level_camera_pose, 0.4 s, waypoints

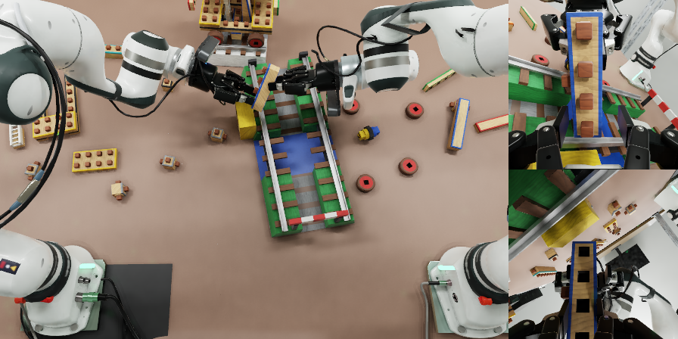R 44 852 565, -98 22 0, -12 -53 -84, 32. L -12 885 546, 92 22 -31, -15 -53 -83, 55. Camera 1035, -1 94 35, 100 1 0
R511713391402522500488447416032 L497721386592522469485447417055

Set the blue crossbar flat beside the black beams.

R511713391403523500488447416000 L501723386593523470487447416055
